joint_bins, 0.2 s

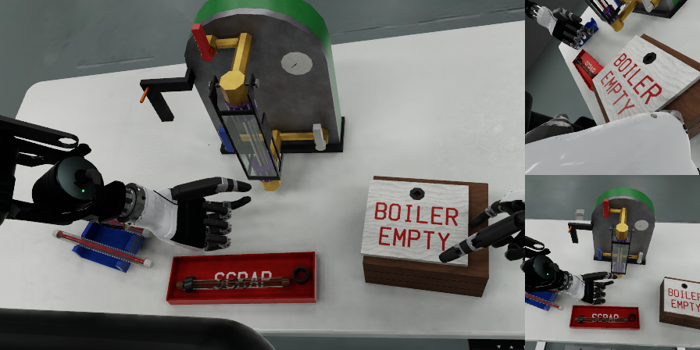R joints 103 -74 -47 109 -17 6 -19, 303 -288 103, 9 86 -50, 67 -42 -61, 86, tips -42 99 192, -35 201 198, -49 122 152, -69 128 142, -89 134 133. L joints -97 21 36 -99 -87 10 -5, 373 0 103, 52 -84 -15, 11 24 -97, 33, tips 37 94 198, 40 161 210, 44 111 154, 66 116 149, 87 119 142. Camera 6 -209 714, 53 25 -81, 13 -97 -22

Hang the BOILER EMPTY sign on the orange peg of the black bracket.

128 130 129 129 130 126 127 241 128 128 128 128 128 128 128 128 128 128 128 128 128 128 128 131 122 125 134 126 127 132 74 128 128 128 128 128 128 128 128 128 128 128 128 128 128 128
